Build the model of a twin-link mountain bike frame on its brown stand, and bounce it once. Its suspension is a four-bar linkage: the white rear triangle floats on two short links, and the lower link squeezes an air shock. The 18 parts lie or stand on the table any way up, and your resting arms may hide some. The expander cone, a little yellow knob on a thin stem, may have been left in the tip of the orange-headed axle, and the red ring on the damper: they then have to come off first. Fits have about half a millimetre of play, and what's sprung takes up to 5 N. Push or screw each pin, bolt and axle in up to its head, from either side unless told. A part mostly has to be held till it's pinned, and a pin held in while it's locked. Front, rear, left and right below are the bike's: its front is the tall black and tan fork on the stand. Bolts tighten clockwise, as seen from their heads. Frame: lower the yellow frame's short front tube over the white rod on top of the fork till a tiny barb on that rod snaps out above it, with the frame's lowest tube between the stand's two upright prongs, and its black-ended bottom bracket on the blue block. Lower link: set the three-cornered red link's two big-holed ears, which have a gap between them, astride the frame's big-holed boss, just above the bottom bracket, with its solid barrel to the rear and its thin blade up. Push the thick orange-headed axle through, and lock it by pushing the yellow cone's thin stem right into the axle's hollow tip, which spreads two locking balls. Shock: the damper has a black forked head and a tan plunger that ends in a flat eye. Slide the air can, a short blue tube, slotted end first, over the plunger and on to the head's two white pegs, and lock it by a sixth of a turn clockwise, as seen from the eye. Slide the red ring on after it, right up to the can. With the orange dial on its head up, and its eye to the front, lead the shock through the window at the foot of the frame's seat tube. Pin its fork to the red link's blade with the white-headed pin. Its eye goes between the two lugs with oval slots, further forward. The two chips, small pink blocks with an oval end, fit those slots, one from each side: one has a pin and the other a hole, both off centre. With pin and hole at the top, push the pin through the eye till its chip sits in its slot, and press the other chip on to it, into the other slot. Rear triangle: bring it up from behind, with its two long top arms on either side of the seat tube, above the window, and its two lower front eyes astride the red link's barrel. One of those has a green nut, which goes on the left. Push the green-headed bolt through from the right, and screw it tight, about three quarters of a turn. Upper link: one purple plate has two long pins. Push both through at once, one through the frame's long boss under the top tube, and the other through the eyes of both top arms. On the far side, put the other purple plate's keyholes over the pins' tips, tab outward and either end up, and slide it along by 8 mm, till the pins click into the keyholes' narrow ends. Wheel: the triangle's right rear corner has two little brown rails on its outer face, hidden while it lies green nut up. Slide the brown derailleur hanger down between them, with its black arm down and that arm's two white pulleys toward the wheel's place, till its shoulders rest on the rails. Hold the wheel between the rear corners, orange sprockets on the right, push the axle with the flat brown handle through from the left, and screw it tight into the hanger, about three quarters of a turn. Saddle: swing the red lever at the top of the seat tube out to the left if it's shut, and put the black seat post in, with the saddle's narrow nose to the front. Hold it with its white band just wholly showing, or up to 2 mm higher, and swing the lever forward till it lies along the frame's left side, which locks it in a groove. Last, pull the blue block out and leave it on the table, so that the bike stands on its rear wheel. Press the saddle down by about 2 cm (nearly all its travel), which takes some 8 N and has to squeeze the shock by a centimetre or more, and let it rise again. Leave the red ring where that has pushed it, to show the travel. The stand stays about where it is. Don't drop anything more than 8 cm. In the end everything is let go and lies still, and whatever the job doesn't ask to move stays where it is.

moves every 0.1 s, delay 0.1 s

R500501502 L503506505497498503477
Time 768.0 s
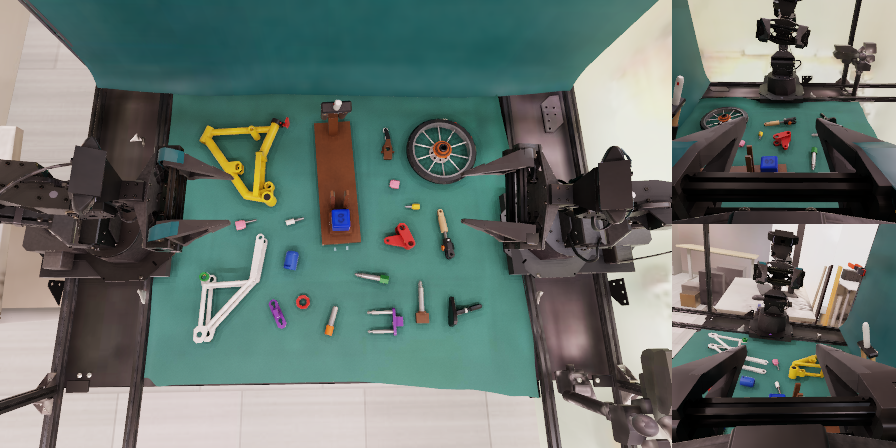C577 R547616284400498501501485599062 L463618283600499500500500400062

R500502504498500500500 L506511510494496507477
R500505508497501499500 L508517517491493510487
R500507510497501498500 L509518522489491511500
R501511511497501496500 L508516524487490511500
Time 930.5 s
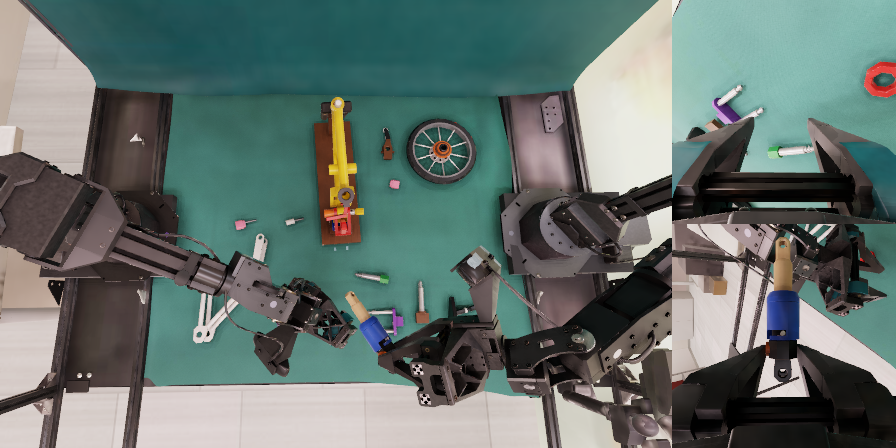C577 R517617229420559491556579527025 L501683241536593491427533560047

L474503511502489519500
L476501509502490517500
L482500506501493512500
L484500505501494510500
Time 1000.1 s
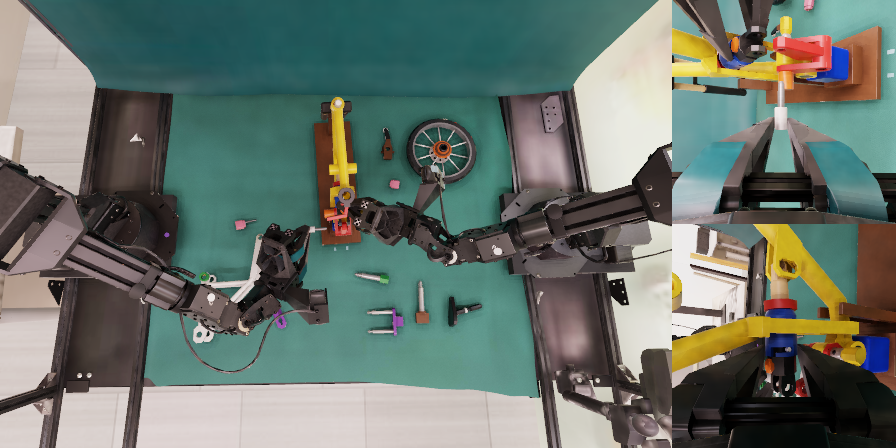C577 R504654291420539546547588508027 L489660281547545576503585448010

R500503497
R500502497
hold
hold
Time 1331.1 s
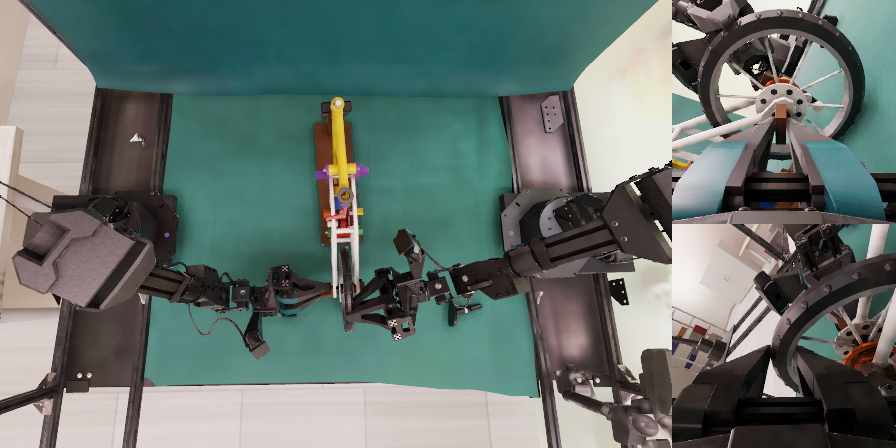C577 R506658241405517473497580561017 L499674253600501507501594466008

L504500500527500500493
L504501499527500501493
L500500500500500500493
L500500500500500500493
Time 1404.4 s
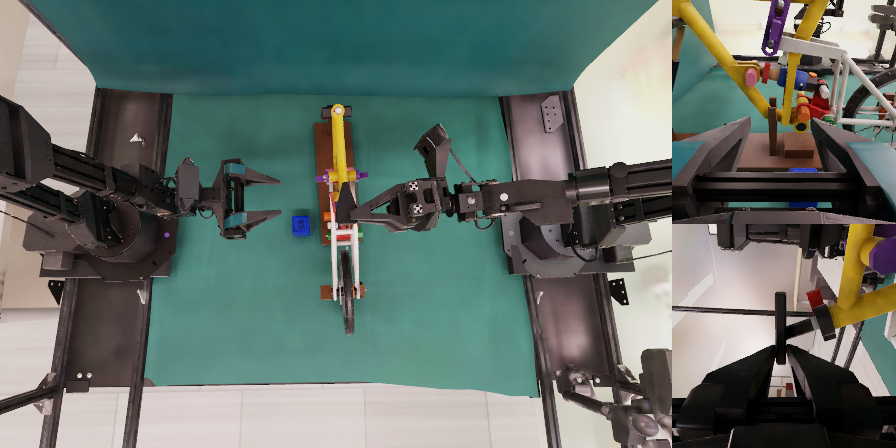C577 R506619277401498487497600505008 L475656296600499506506501400053

R499498502
R499498502
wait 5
R500500501500500500520
R501500500501500500520
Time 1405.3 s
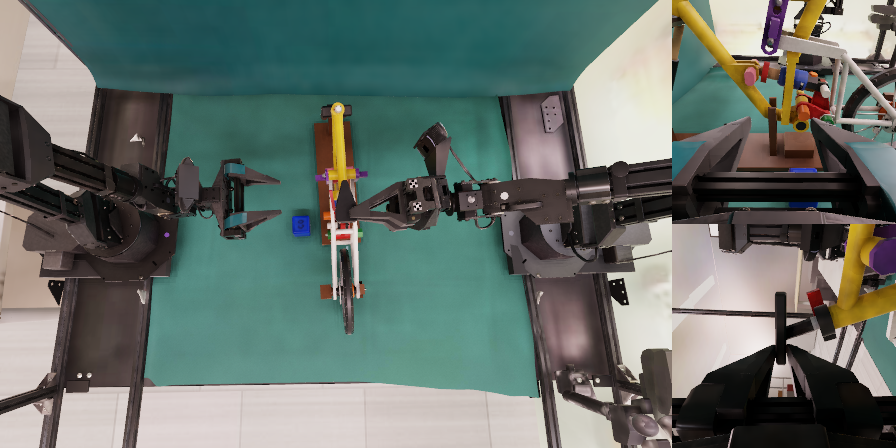C577 R506619278401498488497600504010 L475656296600499506506501400053

R500500499500500500515
R501500496
R501500495
R501500496
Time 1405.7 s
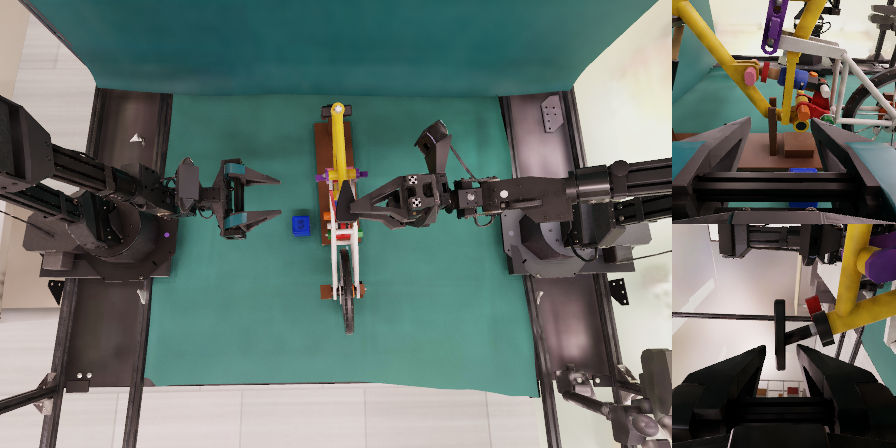C577 R506619279401498489497600504026 L475656296600499506506501400053

R501500496
R501500497
R500501497
R500499498
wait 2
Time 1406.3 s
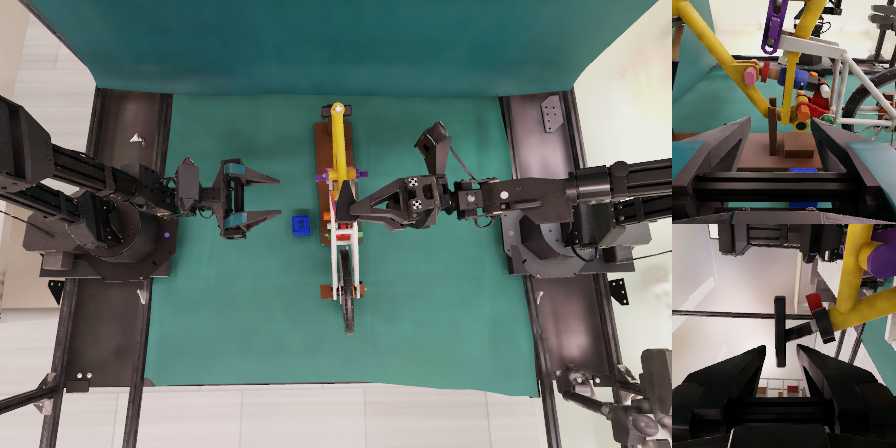C577 R506619278401498488497600504026 L475656296600499506506501400053

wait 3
R509501501
R518501503
R530502504
R537503506
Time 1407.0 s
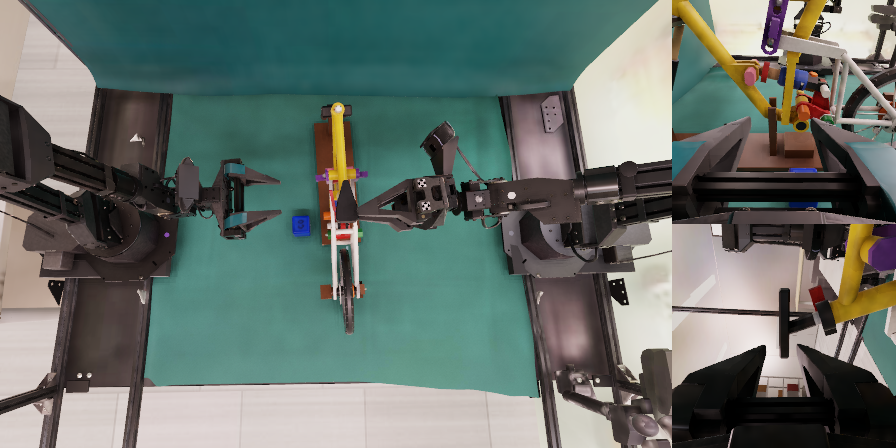C577 R511618278401497487496600505026 L475656296600499506506501400053

R537504509506501499500
R533507509512500498500
R525509508517500497500
R519509508519500497500
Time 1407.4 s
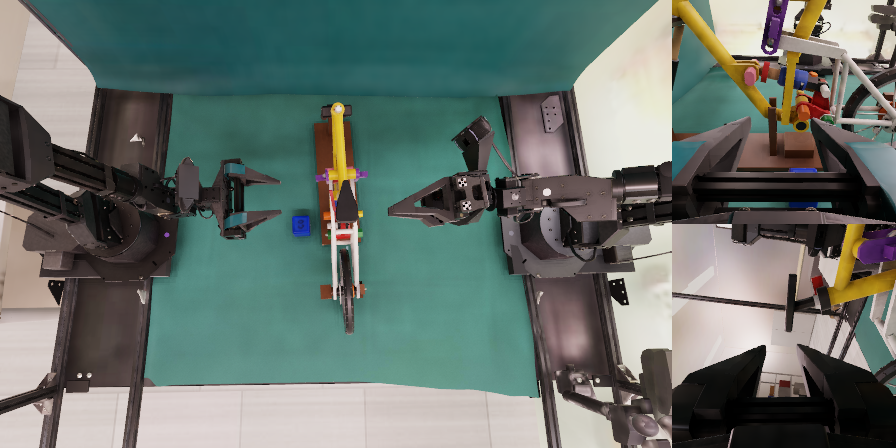C577 R522617279401497486495599514026 L475656296600499506506501400053

R515511507520500497500
R513511508520501497500
R513512508520501497500
R513512509520501497500
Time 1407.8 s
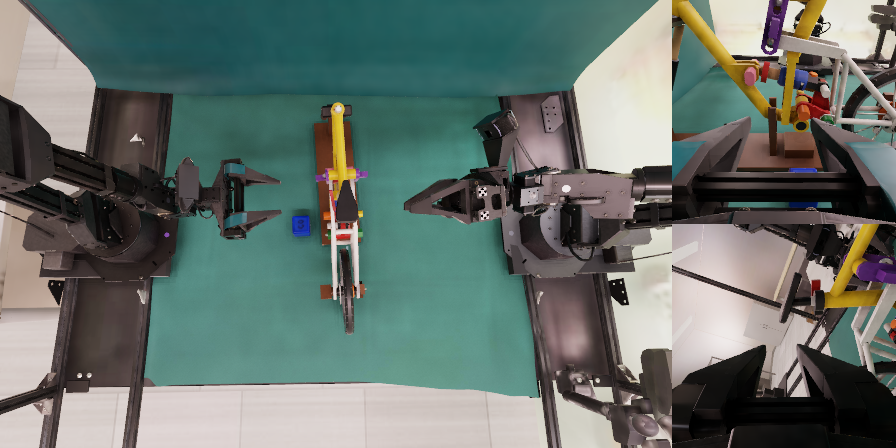C577 R529618280401501485495591541026 L475656296600499506506501400053

R513513510520502497500
R513513511520502497500
R512514510519502497500
R512514511519502496500
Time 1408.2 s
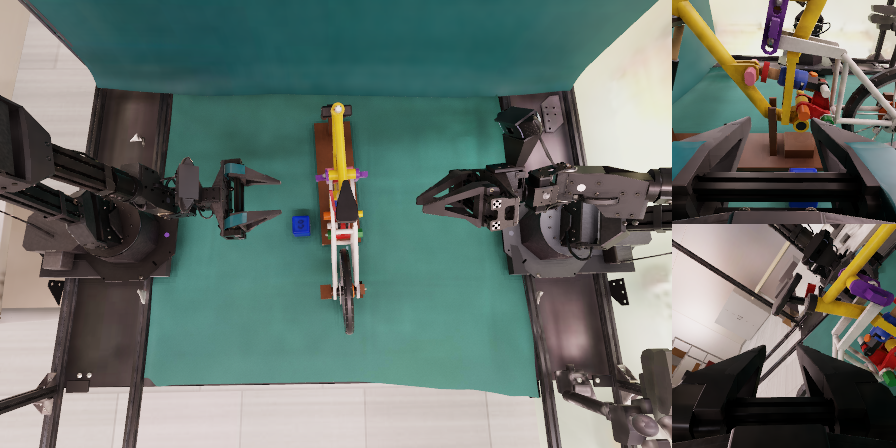C577 R533620282401505486495577563026 L475656296600499506506501400053

R512515511519502496500
R512515512519503496500
R512515513519503496500
R512515513519503496500
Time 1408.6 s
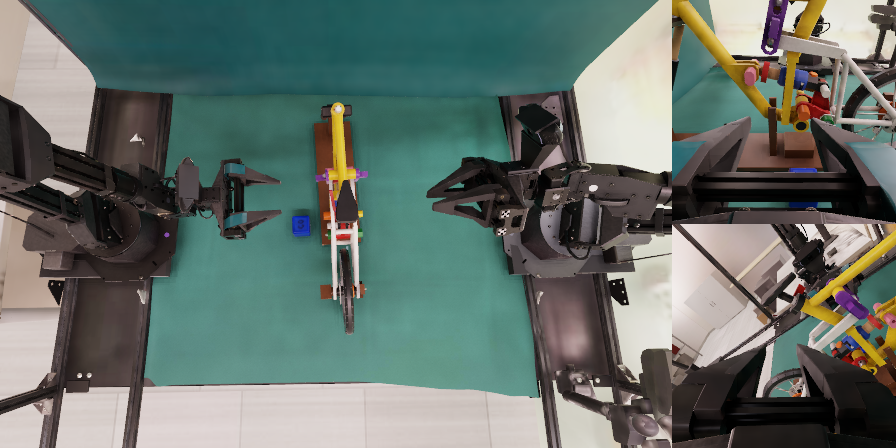C577 R537622284401508489496562579026 L475656296600499506506501400053

R512515514519503496500
R512514513519503496500
R511515514518504495500
R511515514518504495500
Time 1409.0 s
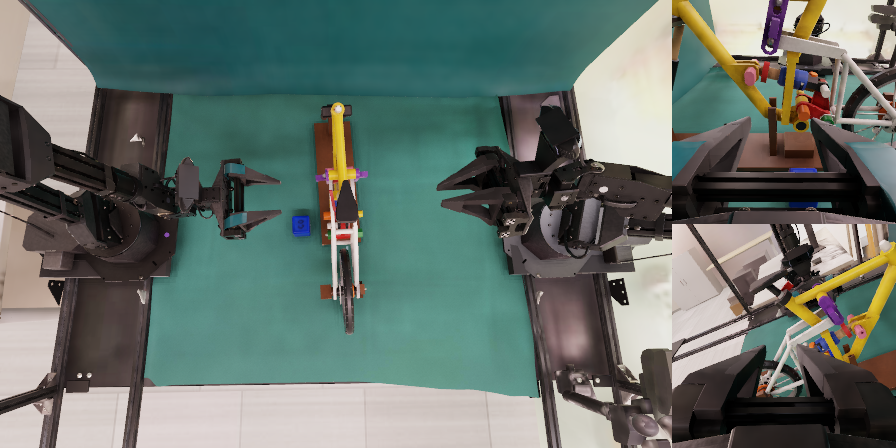C577 R542624287401513494499537593026 L475656296600499506506501400053

R511514514518504496500
R510514514516504496500
R508512513511504496500
R506511511508504496500
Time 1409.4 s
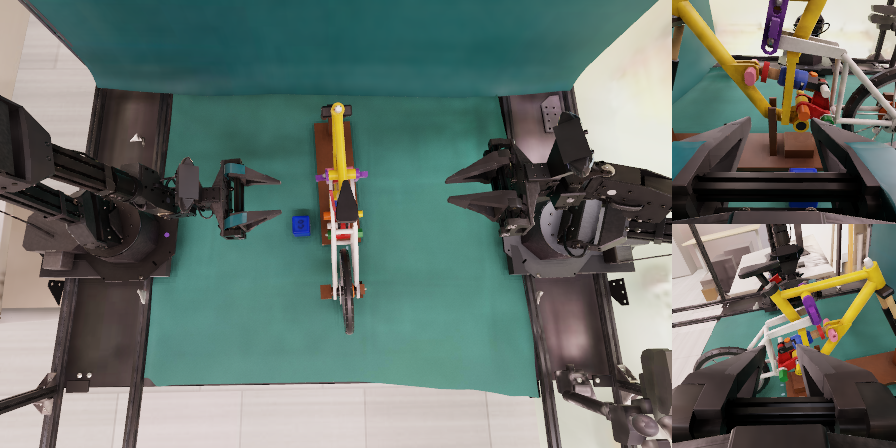C577 R546626290401515499501515599026 L475656296600499506506501400053

R506510511508504496500
R506511510508503496500
R504510510505503497500
R504510510504503497500
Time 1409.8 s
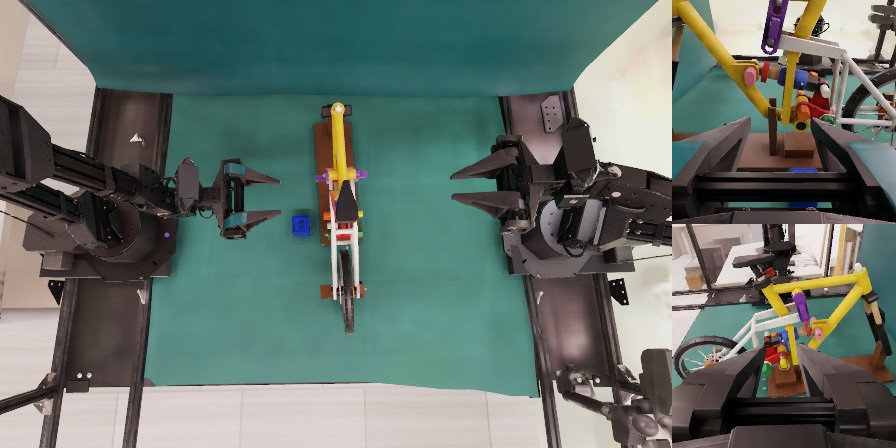C577 R548627292401517502503503600026 L475656296600499506506501400053

R504510509505503497500
R502508508503503497500
R501508506500503497500
R500507505498503498500
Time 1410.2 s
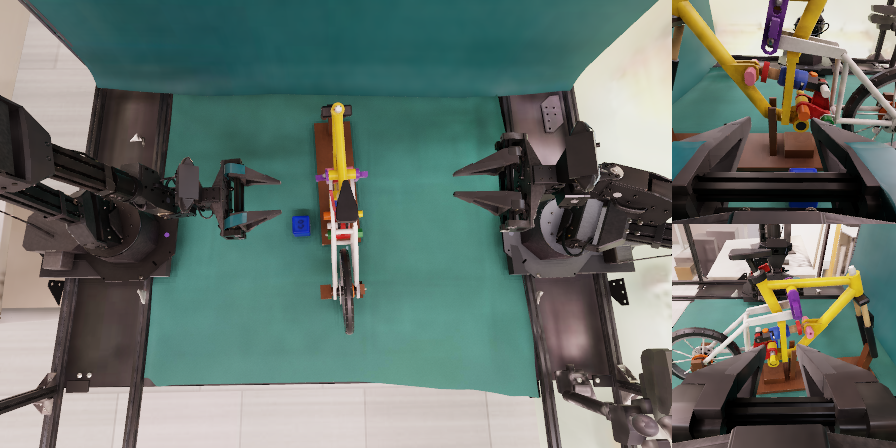C577 R549628293402517504504497600026 L475656296600499506506501400053

R500507504497502498500
R499507504497502498500
R499507504497502498500
R499506504497502498500
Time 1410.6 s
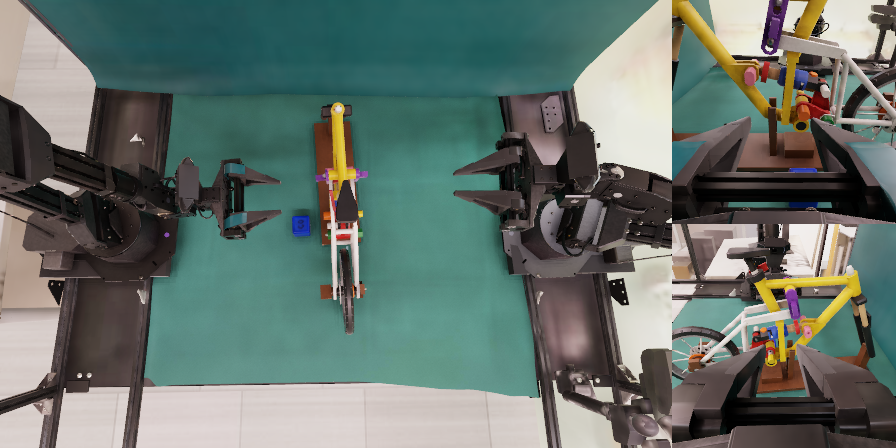C577 R549628293402517505505497600026 L475656296600499506506501400053

R499505503498501498500
R500503502
hold
hold
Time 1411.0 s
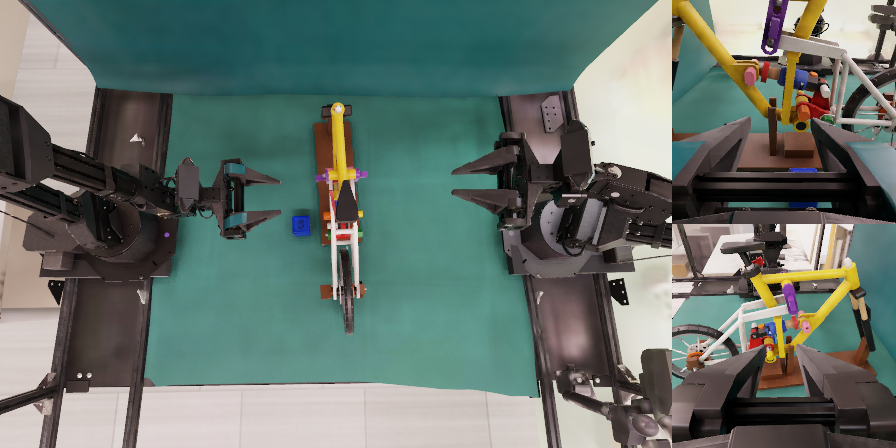C577 R549630294402519506506499600026 L475656296600499506506501400053

hold
hold
hold
hold
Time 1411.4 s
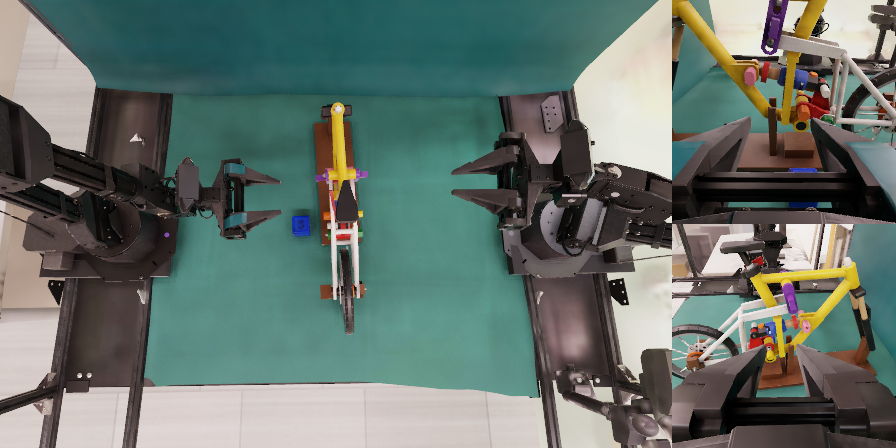C577 R549630294402519506506499600027 L475656296600499506506501400053

hold
hold
hold
hold
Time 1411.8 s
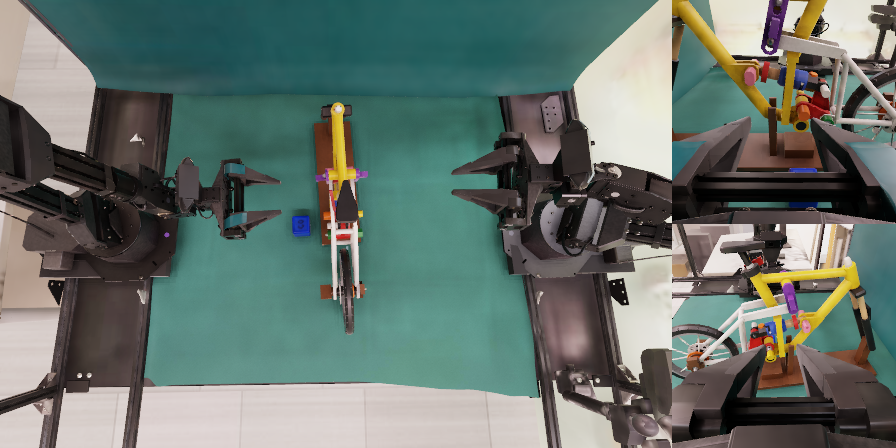C577 R549630294402519506506499600027 L475656296600499506506501400053

hold
hold
hold
hold
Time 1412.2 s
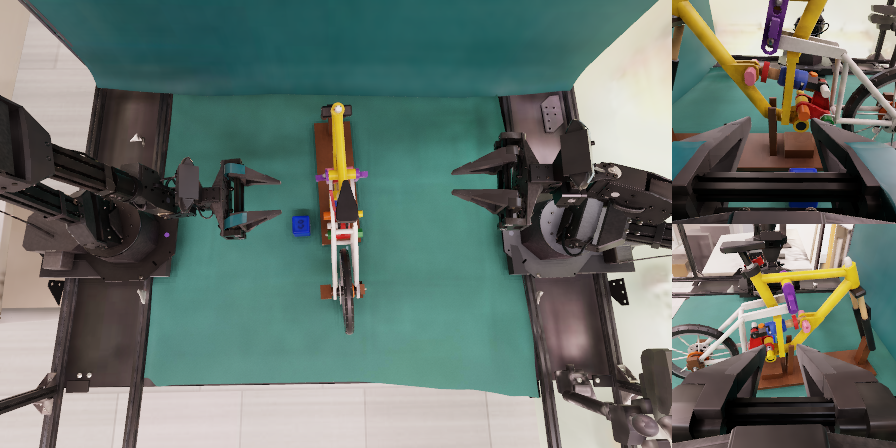C577 R549630294402519506506499600027 L475656296600499506506501400053

hold
hold
hold
hold
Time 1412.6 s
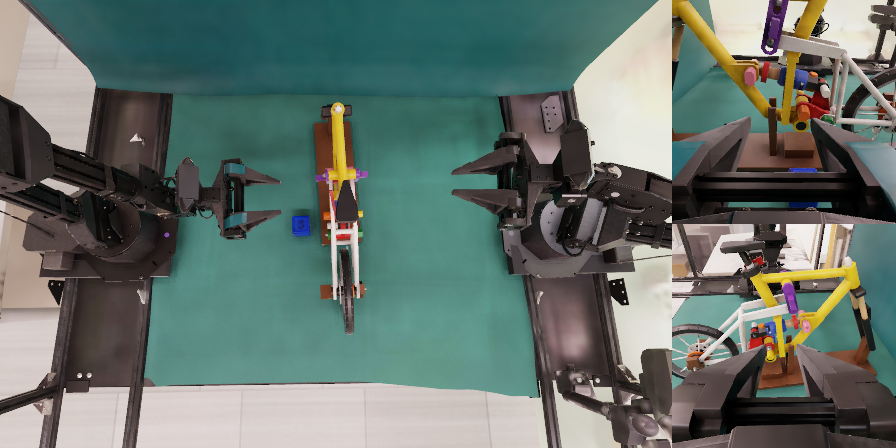C577 R549630294402519506506499600027 L475656296600499506506501400053

done
